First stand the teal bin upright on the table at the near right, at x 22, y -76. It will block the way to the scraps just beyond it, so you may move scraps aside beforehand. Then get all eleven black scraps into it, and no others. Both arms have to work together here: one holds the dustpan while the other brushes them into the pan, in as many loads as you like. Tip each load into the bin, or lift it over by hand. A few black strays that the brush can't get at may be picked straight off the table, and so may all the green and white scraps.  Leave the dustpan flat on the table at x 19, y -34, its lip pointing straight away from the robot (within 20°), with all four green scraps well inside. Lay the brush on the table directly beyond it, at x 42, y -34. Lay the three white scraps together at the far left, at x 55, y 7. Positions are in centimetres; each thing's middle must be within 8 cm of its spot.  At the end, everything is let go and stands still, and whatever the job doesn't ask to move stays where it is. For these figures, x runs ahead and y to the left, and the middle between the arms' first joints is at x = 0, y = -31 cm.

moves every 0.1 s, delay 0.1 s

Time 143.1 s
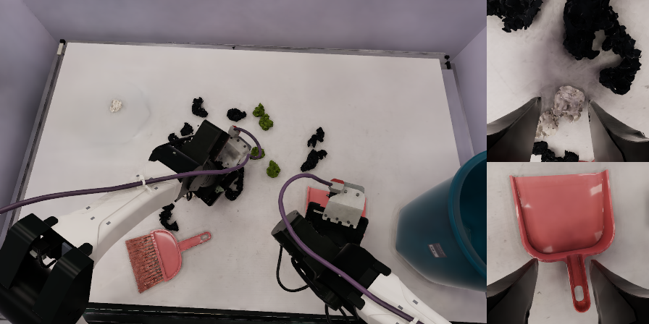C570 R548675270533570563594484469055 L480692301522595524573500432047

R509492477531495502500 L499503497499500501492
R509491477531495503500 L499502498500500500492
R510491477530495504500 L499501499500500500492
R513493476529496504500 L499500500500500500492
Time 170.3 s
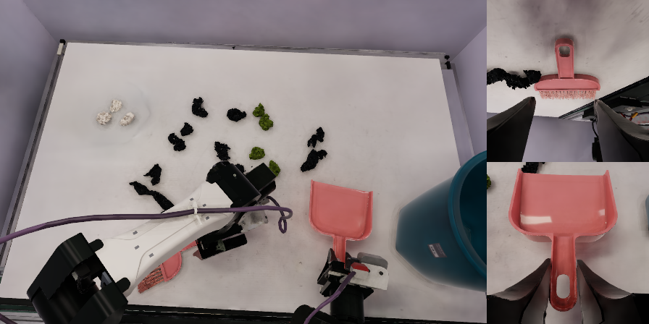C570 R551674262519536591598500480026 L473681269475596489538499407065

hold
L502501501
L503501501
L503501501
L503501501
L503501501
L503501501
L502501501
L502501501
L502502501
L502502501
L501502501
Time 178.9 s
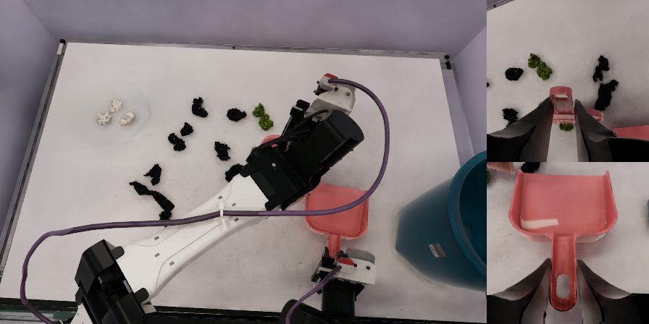C570 R547675264522538590598493480026 L533648325521547586595512470021

R467495506499498508490 L527466530523493484490
R472500504498498507490 L524465526522494485490
R472504503496497506490 L525466526522494485490
R475502502497498506490 L520473519518495488490
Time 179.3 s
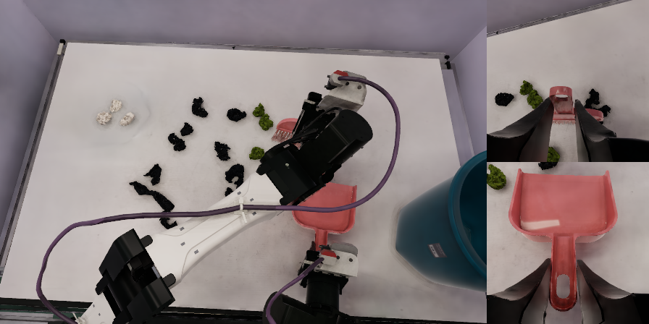C570 R541675266521539590598494480026 L539646332521532592597508475021

R479503502497498507490 L518474515516495489490
R483504502497498506490 L516471512515496489490
R485506502496498506490 L516470511514496489490
R486506502496498505490 L514473510513497490490
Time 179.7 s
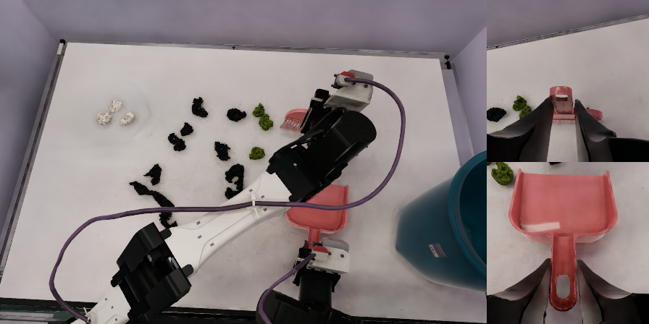C570 R538676267518541589598497481026 L543646336520523595597507478021

R487507501496498504490 L513475509512497490490
R489507502496499503490 L512476508512497490490
R490507502496499503490 L512476508512497490490
R491506502496499503490 L512475507511497490490
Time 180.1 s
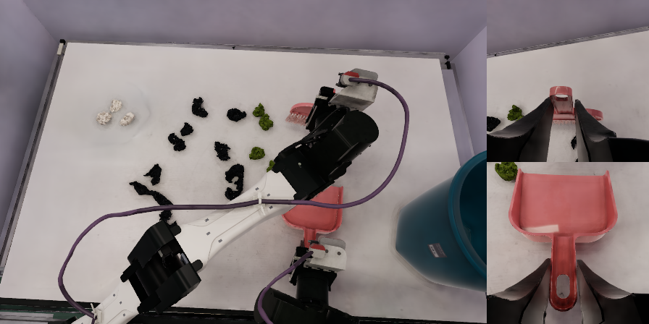C570 R537678267518543588598497481026 L545646339519518597598506480021

R490504502497499503490 L510475504510498491490
R491502501498498503490 L507475501508498491490
R491502501498498502490 L506476499507499492490
R492501501498498503490 L506477498507499492490
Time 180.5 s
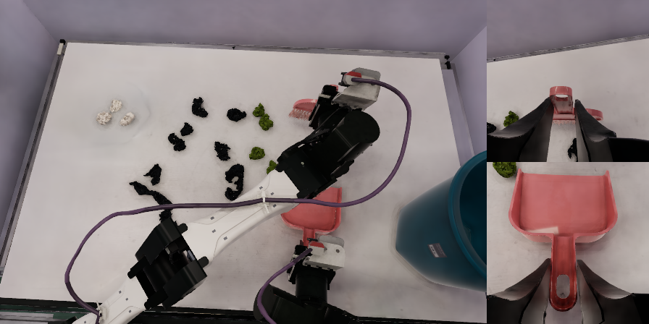C570 R536679267517544588598498482026 L546646341518515597598505481021

R493501501498499502490 L506477498507499492490
R494500501 L506477498507499492490
R495500500 L505480498506499493490
R495499501 L504483499505499494490
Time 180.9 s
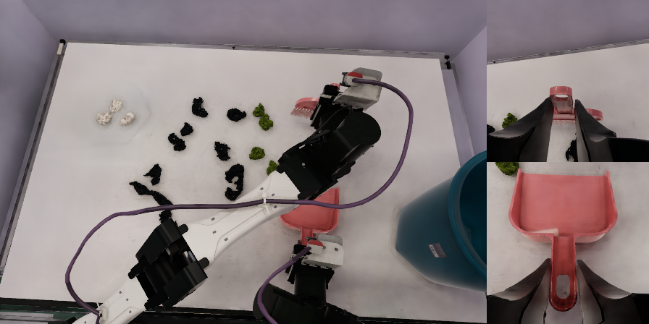C570 R535680267516546587598499482026 L548643340518512598598503482021

R497498501 L501487500503500496490
R498498501 L499491501502500497490
L499494501
L498496501
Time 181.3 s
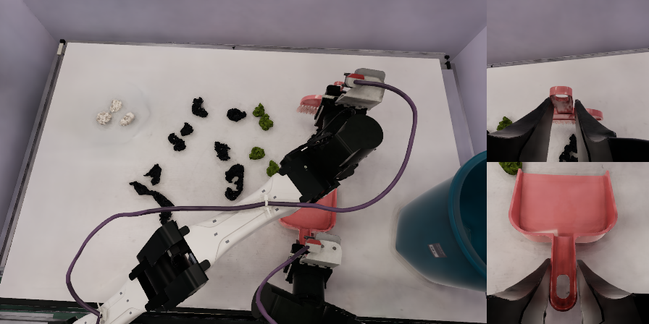C570 R534679267516546587598500483026 L548641340518508598598499482021

L498498501
L498498501
L498498501
L498498501
L498498500
L499498500
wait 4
L500498499
L500498499
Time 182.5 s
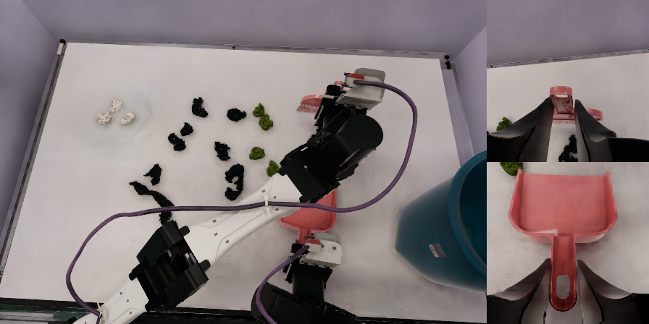C570 R534679267516546587598500483026 L548641340518508598598500482021

L500497499
L499497499
L499497500
R500503500 L500511498
R501505500 L502525497
R501508500 L503534496
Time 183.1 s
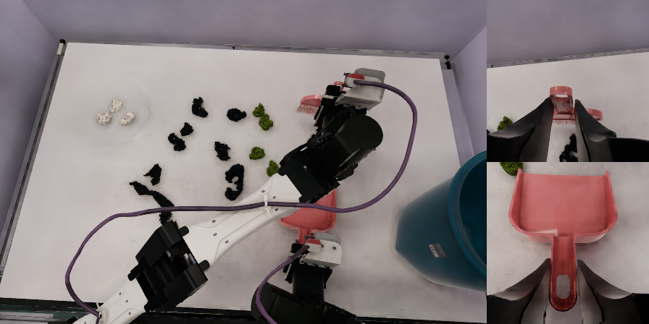C570 R534679267516546587598499483026 L548643339518509598598501482021

R500510500 L504533498
R501511500 L504520493499500498490
R502513499 L504508488497500497490
R503511498 L503500478494500498490
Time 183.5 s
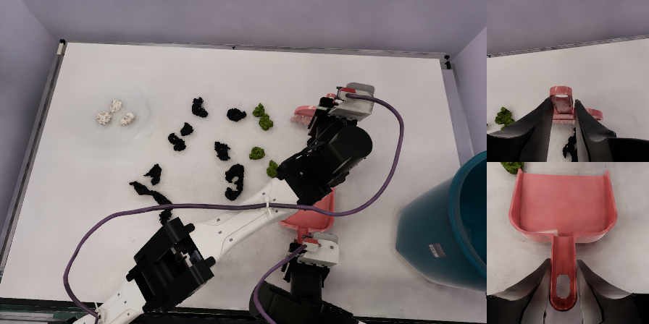C570 R533681268515546587598500483026 L547652339518512598598502482021

R505510498 L502495470490500498490
R506509497 L500493463488500499490
R507508497 L499496460487499500490
R507508497 L496505460486498501490
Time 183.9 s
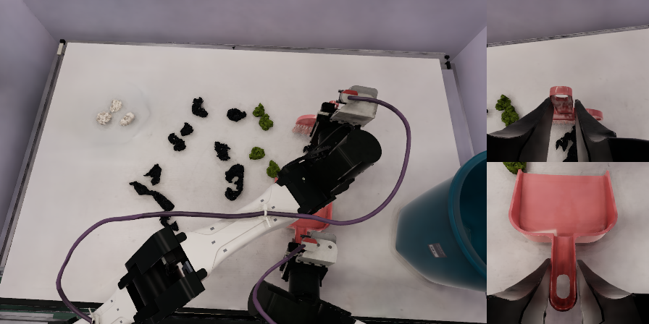C570 R533681268515546587598501483026 L547646330520520596598499480021

R507509497 L494515461486498503490
R506507497 L492523462485498505490
R505506497 L491524462485497506490
R503504498 L491521464486497505490
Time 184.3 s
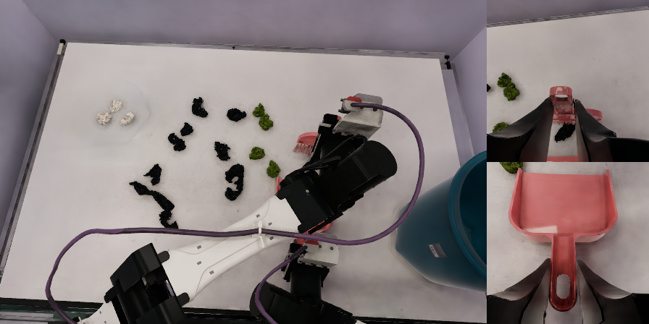C570 R534682268516545588598500482026 L546647319520532593598498479021

R501503498 L492518464487497504490
R500502498 L492513467489498503490
R500502498 L492509470491498502490
R500502499 L493508472492498502490
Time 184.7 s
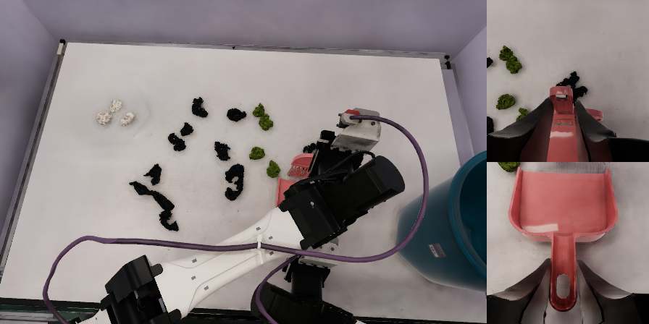C570 R534682268516545588598500482026 L543649310518542589598499481021

R501502499 L493510473492498502490
R501502499 L496512480494499503490
R500502499 L498513486495499503490
R500502499 L500504502500499502490
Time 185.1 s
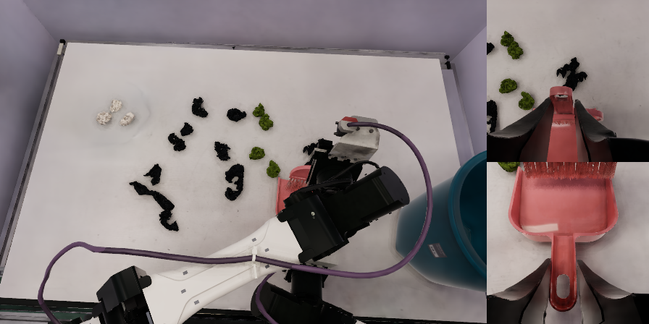C570 R534683268516545588598500482026 L542648305518547587598498481021

L502495514503499502490
R500492498501499500490 L505483523507499500490
R500483497504499499490 L507477530509499500490
R501480497506500499490 L505487529508498502490
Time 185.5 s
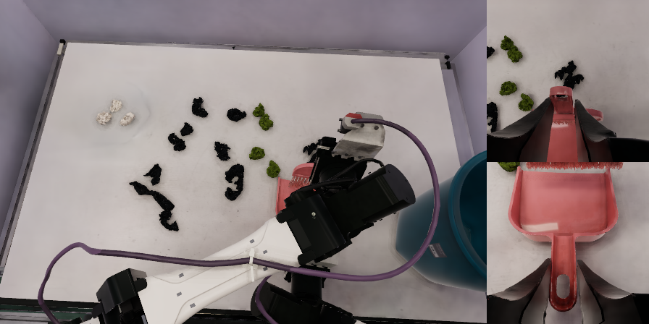C570 R535683267516545588598499482026 L544639307521542588598495480021

R500478498508500499490 L503501528506498504490
R499477501510501500490 L503515523504497507490
R498476503511502501490 L504521519503498507490
R497475505512502503490 L505520517503498506490
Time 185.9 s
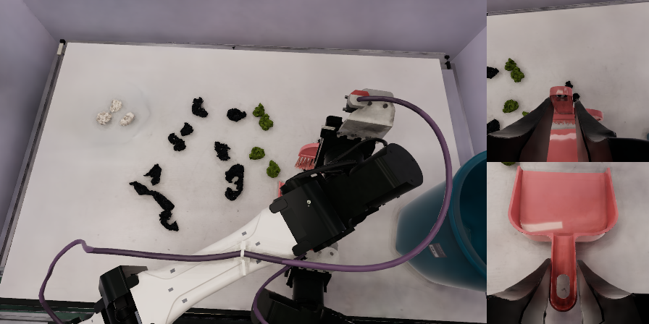C570 R535682265516545588599496484026 L544633312522537590598494479021

R497474505512502503490 L503518516503497506490
R497475506511502504490 L503517516503497505490
R497474504518503503490 L503518515502496504490
R497473502524503502490 L502522514501496504490
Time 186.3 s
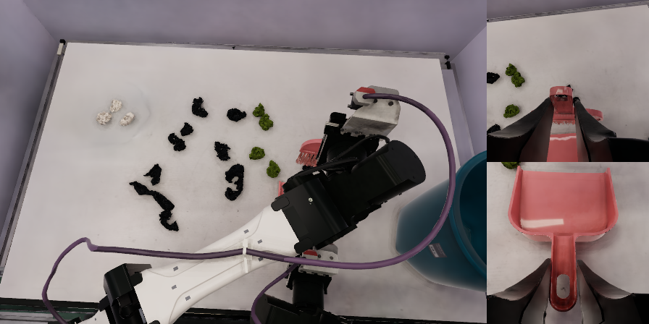C570 R535680265516541590599496485026 L545631313522535591597496478021

R498475502522503502490 L502523513501496504490
R501480505517503501490 L501525512500496505490
R502481507513504503490 L501525512500496505490
R500481507511503503490 L502524510500497505490
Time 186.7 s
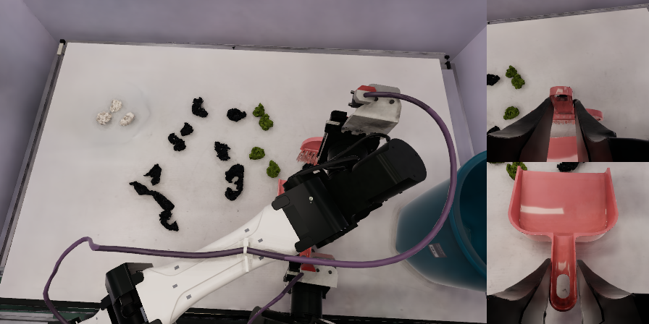C570 R535679264516531594599496485026 L545632314521535592598496479021

R499482506510503503490 L501519507500498504490
R498483506509503503490 L500509503
R499484505508502503490
R498487504507502503490 L500497500
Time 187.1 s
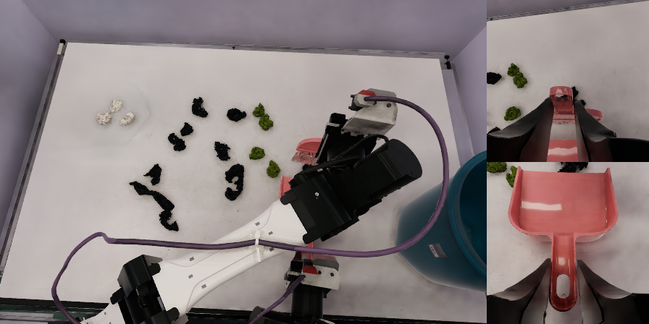C570 R535677265517527595598497483026 L545638316518535592598500481021

R497490502505501503490
R498493501503500502490
R497496500 L499500498
R498498500 L499500498
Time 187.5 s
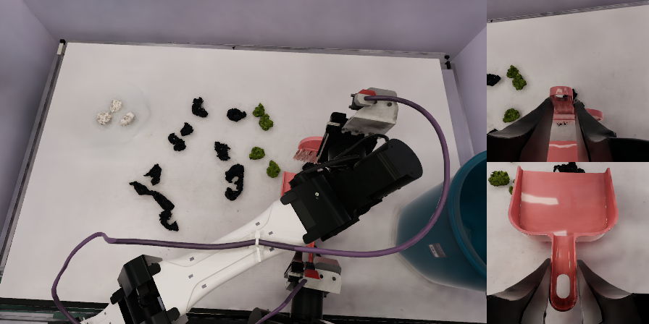C570 R535674266518522596598500482026 L546638316518535592598500481021

L499499498
L499498498
L499497499
L500494499
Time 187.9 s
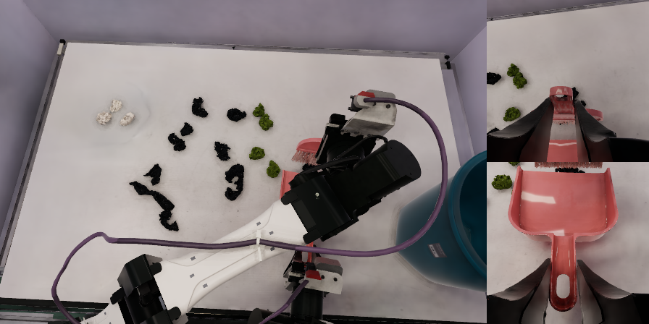C570 R535674266517522596598501482026 L545639316517535592598500481021

L500494499
L500494499
R500504501496500500490 L501497512504500498490
R500508501494500500490 L503500526508500498490
R500511502491500501490 L504504538512500497490
R499514502489499501490 L505509546514500497490
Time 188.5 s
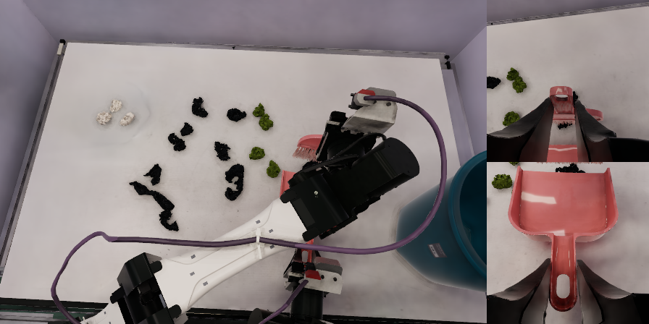C570 R534674265517523596598500483026 L545637320518530594598499481021

R499515503488500502490 L508518546513500498490
R499516502487499502490 L512525543513501499490
R498517502487499502490 L514539531509502501490
R498517501487499502490 L514546520506502501490
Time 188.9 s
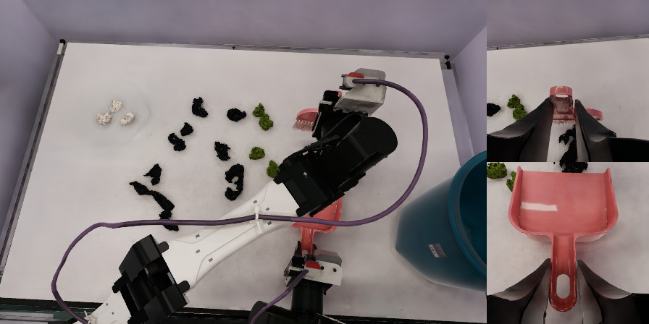C570 R535677266517531593598499482026 L545639333516518597599498484021

R498517501487499503490 L512545509503503501490
R497517501487499503490 L511540504501503500490
R497517502487499503490 L509533497498503500490
R496516502487499503490 L508527491496503500490
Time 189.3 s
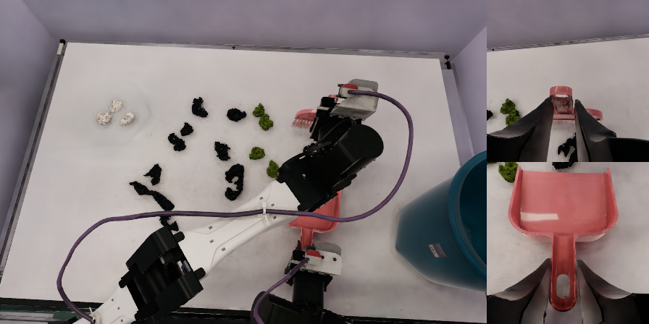C570 R536681267517540590598499482026 L546646335516516597599500483021

R496513501489499503490 L507524483494503501490
R495510500492499502490 L505519478493502500490
R494507499494498502490 L504510473492502499490
R494505500495499502490 L505499468492502498490
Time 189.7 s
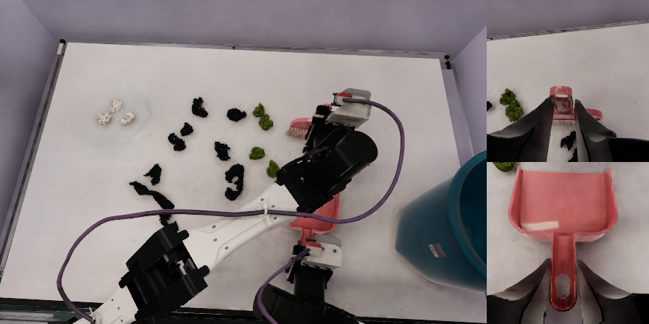C570 R536683267517545588598499482026 L544653333515521597599502484021

R495505500496499502490 L505498464490503499490
R495505500496499502490 L504498464489502499490
R495505500496499502490 L501500466488502500490
R497505499496499501490 L499503466488501500490
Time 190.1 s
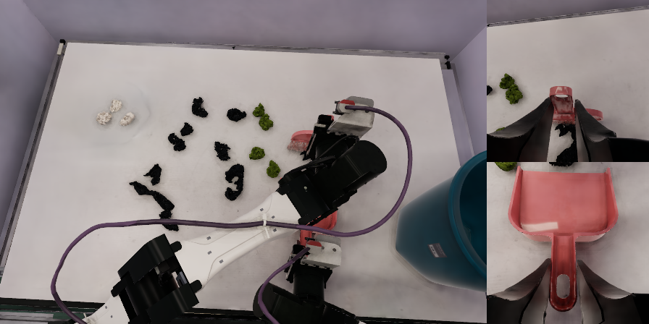C570 R535683267516545588598500482026 L544653324516529594599501483021

R497505499497499501490 L499503467489501500490
R498505498497499501490 L501501465490502499490
R498505498 L501500465491502499490
R499504498 L501500465491502499490
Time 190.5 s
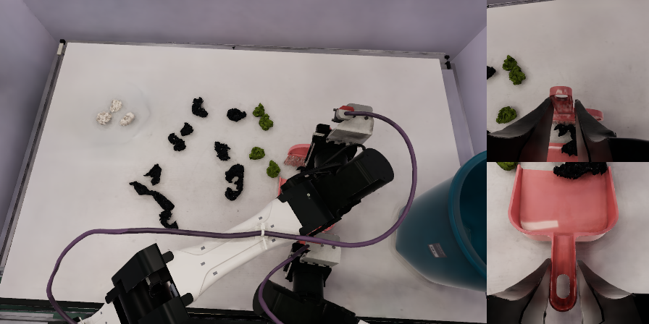C570 R535683268516547587598500482026 L543653317515537592599502483021

R499503498 L501500466491502499490
R500502498 L500501467491502500490
L500502468491502500490
L499501468492502500490
